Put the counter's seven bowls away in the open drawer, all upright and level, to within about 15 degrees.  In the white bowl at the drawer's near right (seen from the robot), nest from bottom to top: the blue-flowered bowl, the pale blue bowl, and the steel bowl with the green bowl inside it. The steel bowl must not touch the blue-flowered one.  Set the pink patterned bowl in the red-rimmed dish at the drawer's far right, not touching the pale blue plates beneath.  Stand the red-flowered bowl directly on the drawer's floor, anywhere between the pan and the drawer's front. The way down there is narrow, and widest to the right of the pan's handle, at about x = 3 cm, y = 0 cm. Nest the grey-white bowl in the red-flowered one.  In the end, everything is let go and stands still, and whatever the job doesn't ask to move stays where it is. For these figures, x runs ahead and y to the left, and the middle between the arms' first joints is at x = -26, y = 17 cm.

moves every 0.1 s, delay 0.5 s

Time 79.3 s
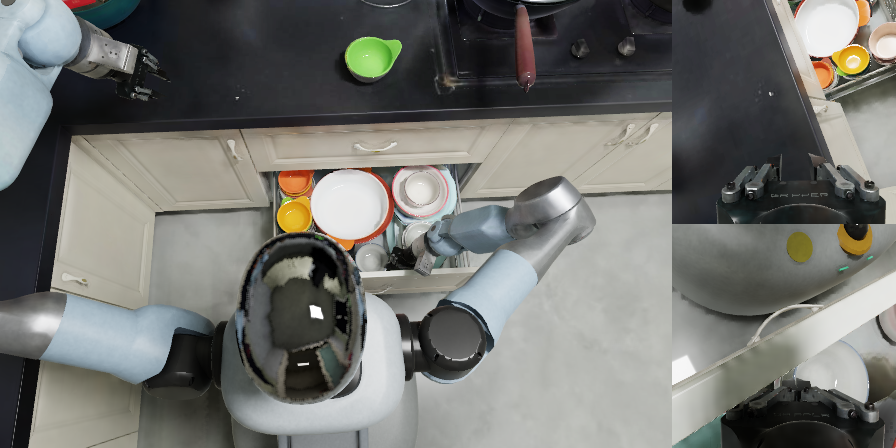C572 R537849324455589494418462542003e604698317 L415692380519592534473538412029e377624268

R502500502
R501500502
R501500502
R501500502
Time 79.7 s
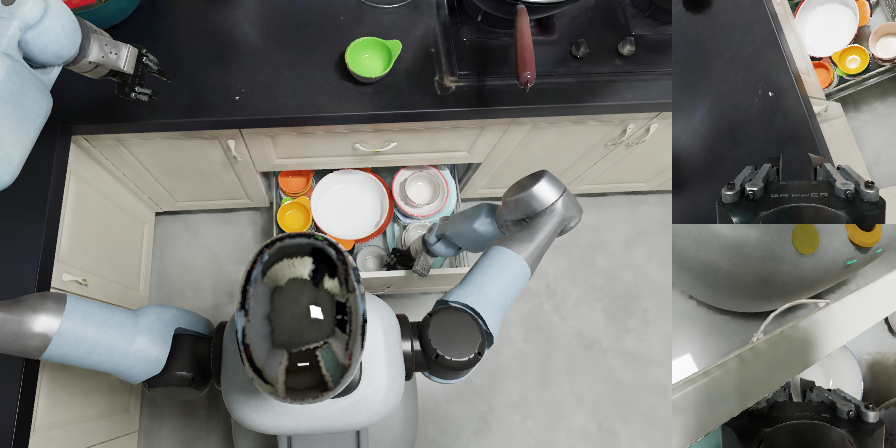C572 R537852324456590494418462542012e600699321 L415692380519592534473538412029e377624268

hold
hold
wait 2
R506491500500500500505
R513482500500500500505
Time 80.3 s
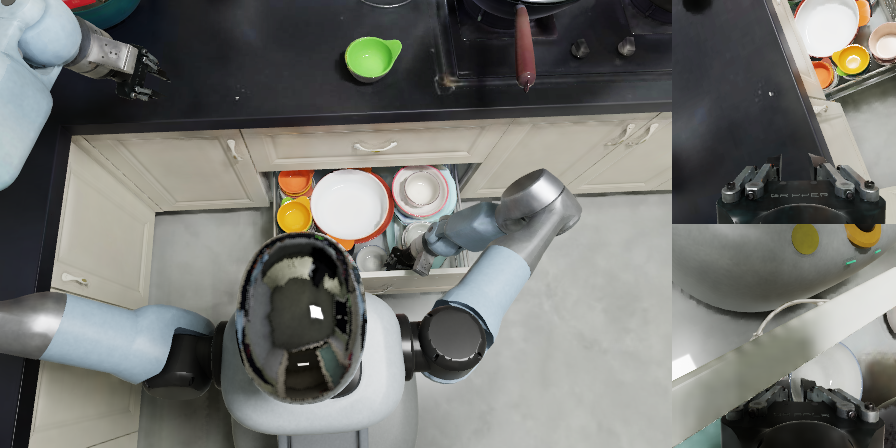C572 R537852324456590494418462542013e600698321 L415692380519592534473538412029e377624268

R515465501500501500507
R513452502500501500505e522458484
R505440505e524451478
R499434505
R493431509
R492431512
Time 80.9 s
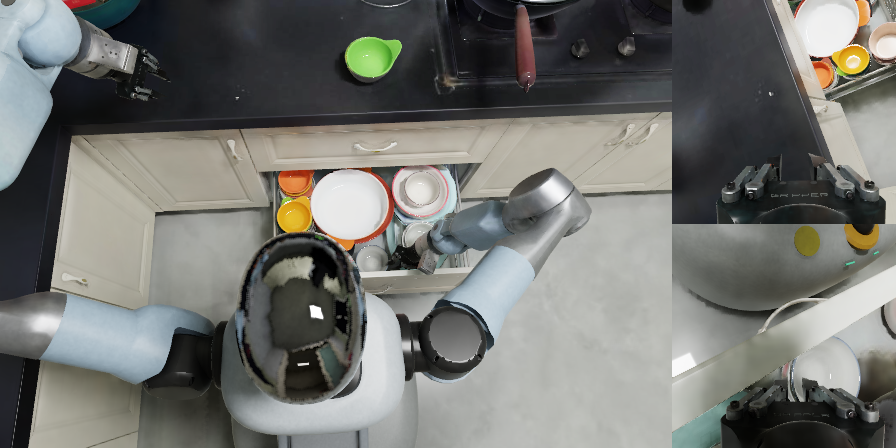C572 R541847325456590494417463542018e603693319 L415692380519592534473538412029e377624268

R492432516501502500500e523469458
R491433519502503499500e521477458
R488433523502503500500
R488434525502503500500
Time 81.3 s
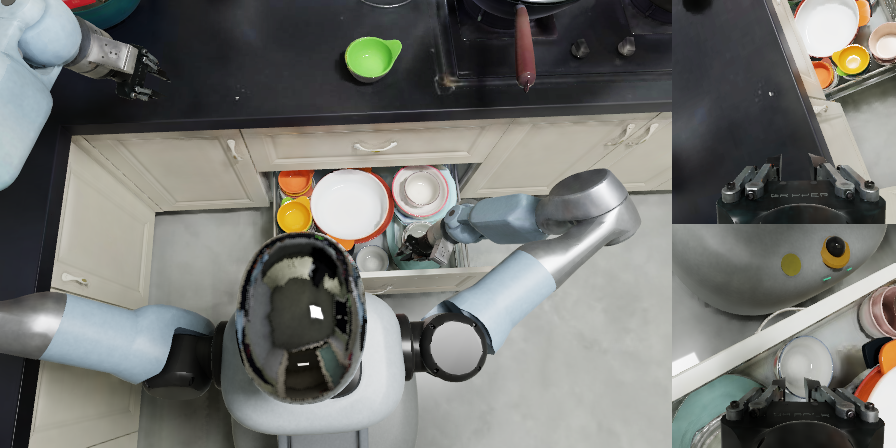C572 R544824327457590494417463543021e612675309 L415692380519592534473538412030e377624268

R490437526502503499500
R491437527502503499500
R491437528503503499505e501485485
R492437529503504499505e500487488
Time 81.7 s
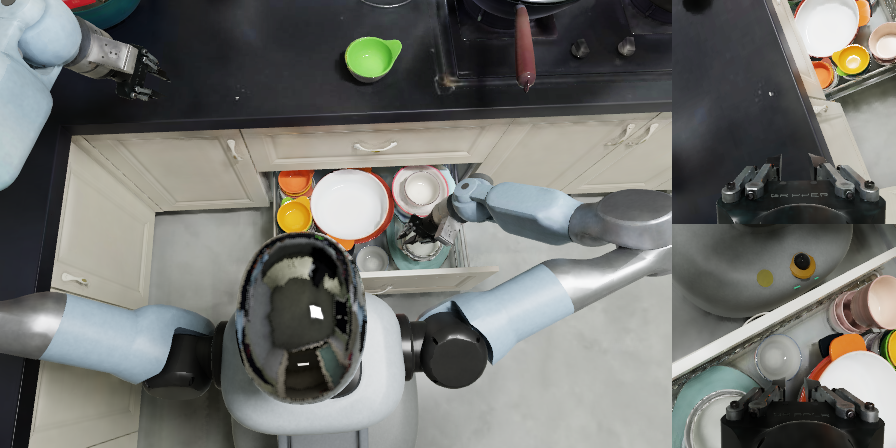C572 R543797333458591495418465546021e619662294 L415692380519592534473538412030e377624268

R491436529502504499500
R493437530502504498500
R493437531503504498500e490480499
R494437530503504498500e490483501
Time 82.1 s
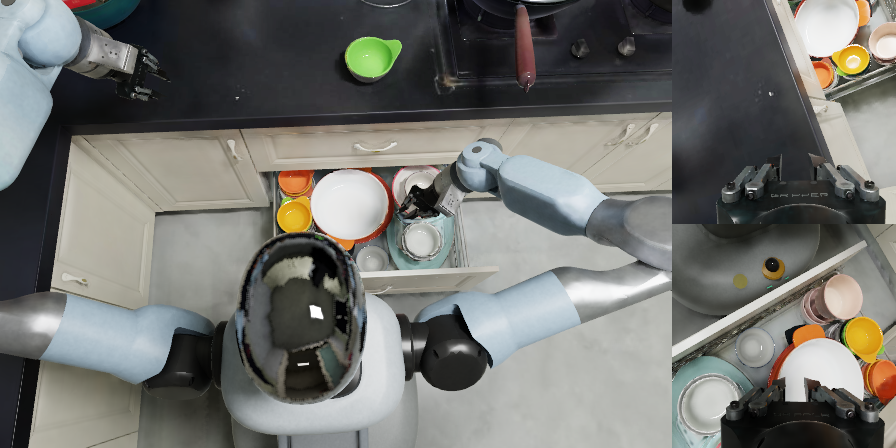C572 R540771343460591498420466549022e619652287 L415692380519592534473538412029e377624268

R492438533503505498500
R492439536503505498500
R492444542502506497500
R492448547502507497500
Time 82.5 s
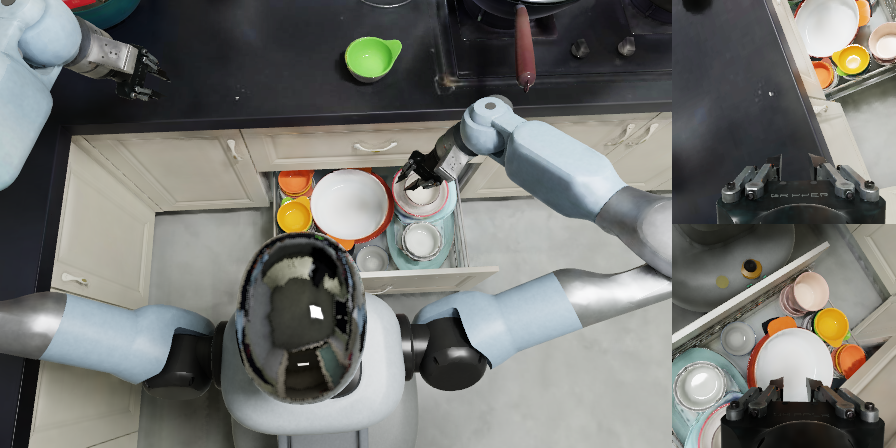C572 R537746354461592501422467554025e616644285 L415692380519592534473538412029e377624268

R491456554503508497500e468484526
R491462559503509497500e465488531
R490473559502509497500
R491480558502509497500
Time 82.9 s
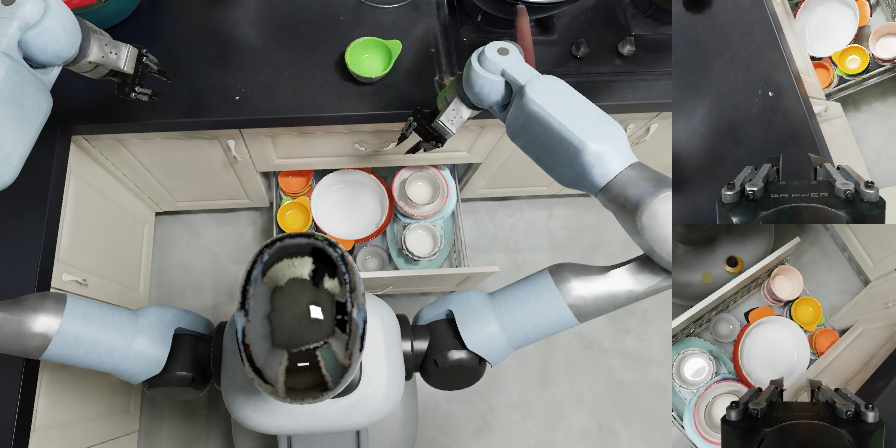C572 R534722366465593506425468558025e609635288 L415692380519592534473538412030e377624268

R494489544502508498500
R496494531501506499500
R498498515
R499500505
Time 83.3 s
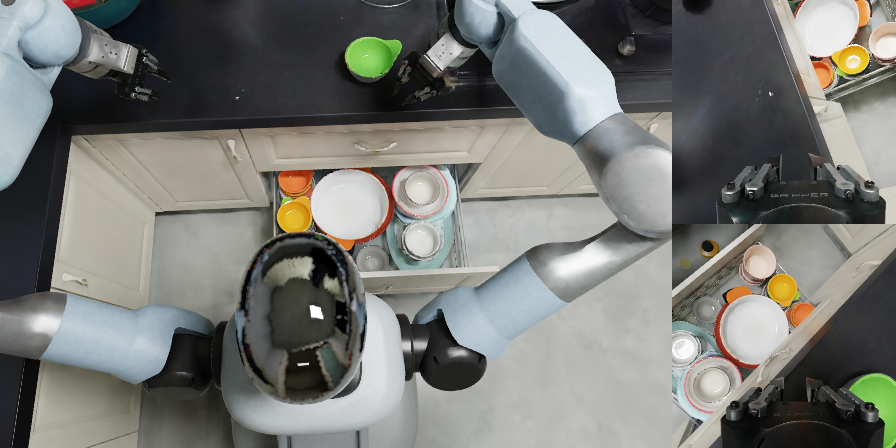C572 R530705387470595512430470564026e596627298 L415692380519592534473538412030e377624268

hold
hold
hold
R497509501
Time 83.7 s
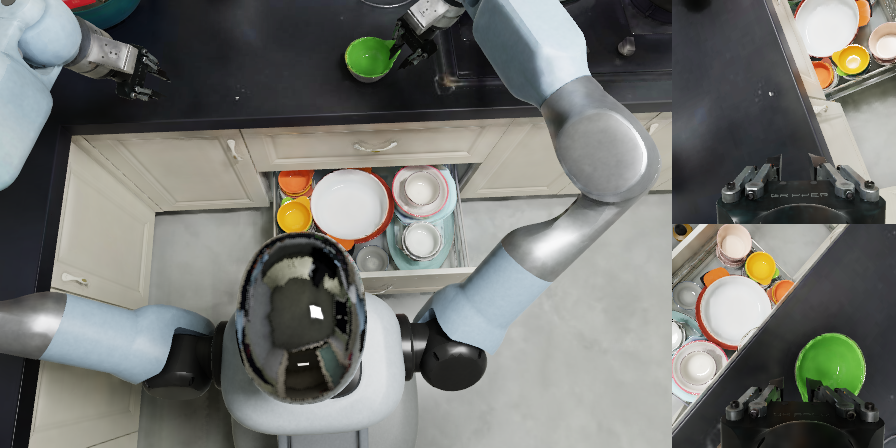C572 R529701403474595516435471570026e585625308 L415692380519592534473538412030e377624268

R495517502
R493526502
R492529502
R493527501
R495523501
R497513500500500499474
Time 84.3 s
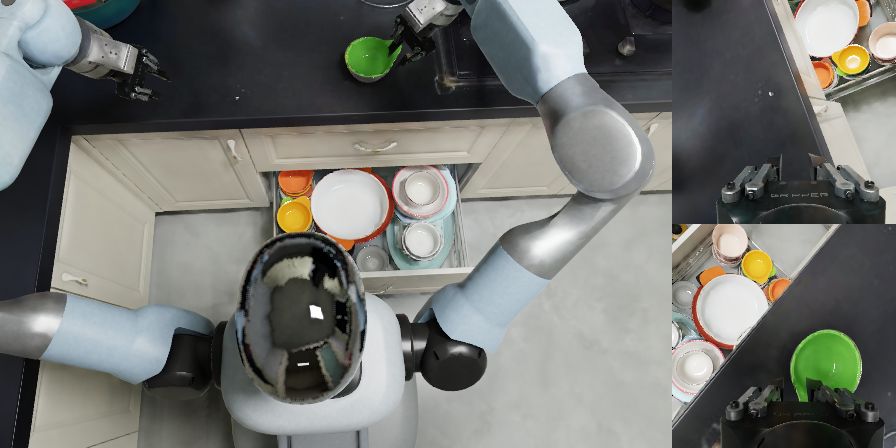C572 R528702404474595516435470570026e584626309 L415692380519592534473538412030e377624268

R499506499500500499474
R500501499500499500484
hold
hold
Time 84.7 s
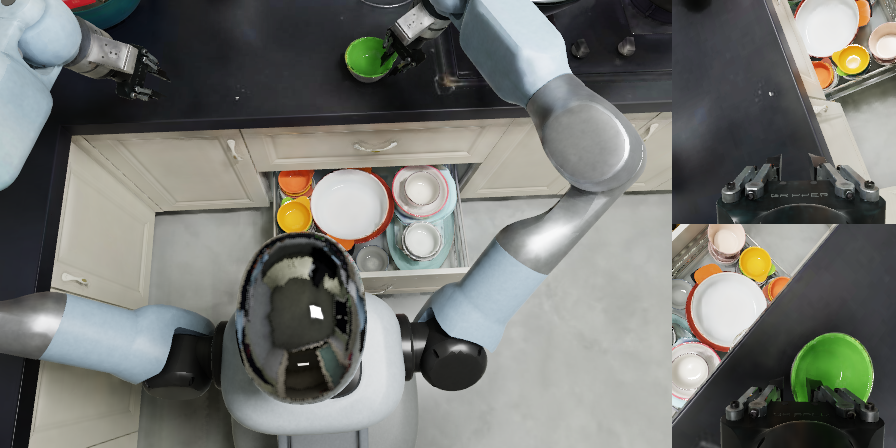C572 R525712406474595516435470570026e583628312 L415692380519592534473538412030e377624268

hold
R501490500
R501479500
R498472502
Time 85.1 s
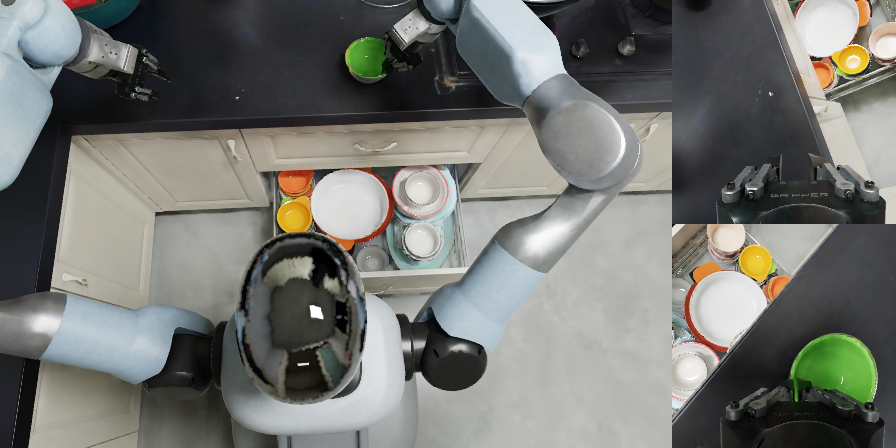C572 R524714406474595516435471570005e582629313 L415692380519592534473538412030e377624268

R497472503
R498483502
R498491502
R498497501
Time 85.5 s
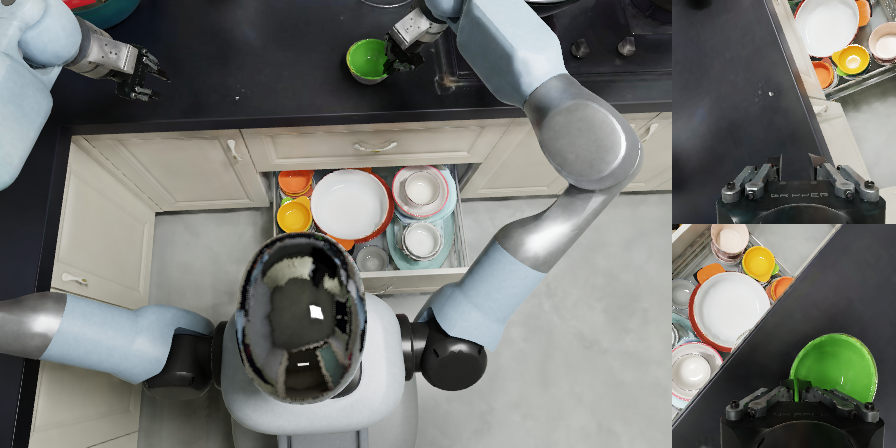C572 R525712405475596515435472570005e582628313 L415692380519592534473538412030e377624268

R498497501
R499498501
hold
hold
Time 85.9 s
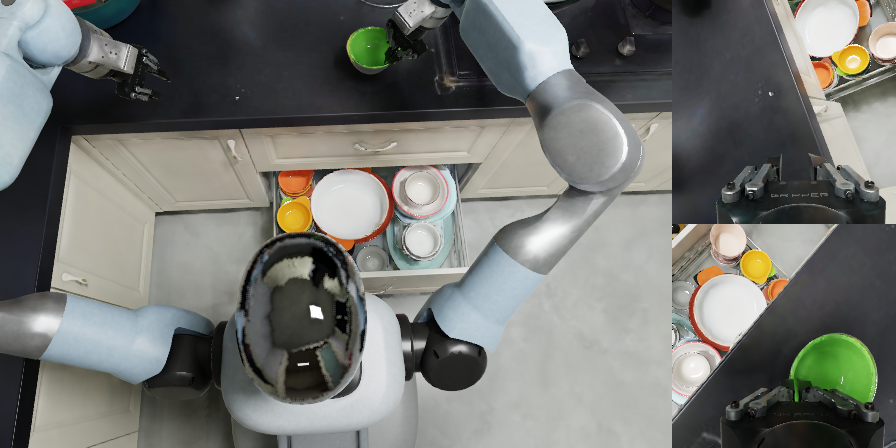C572 R525705405475595515435471570005e581627312 L415692380519592534473538412030e377624268

hold
R501499489
R502499478
R506500460
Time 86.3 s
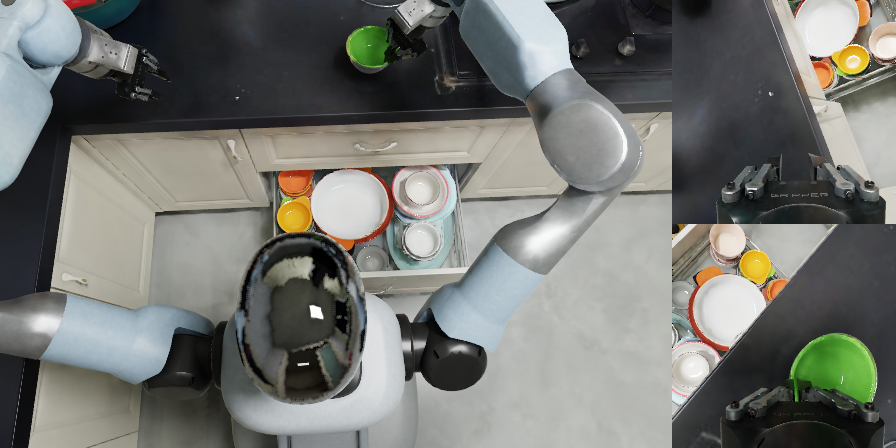C572 R525704406474595516435471570005e582626311 L415692380519592534473538412030e377624268

R508501446
R508500435
R507500431
R508505430
R510510431
R516529442499498499496
